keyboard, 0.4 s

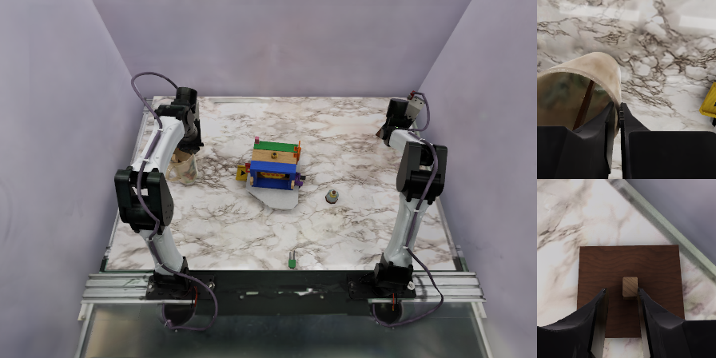R 507 904 743, 57 50 66, 75 0 -66, 30. L -246 813 574, -10 91 41, 99 6 13, 5. Camera 951, 1 87 50, 100 -1 0

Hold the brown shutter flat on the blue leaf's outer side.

R> d5 f5 w7 L> d28 w34 e6 x5
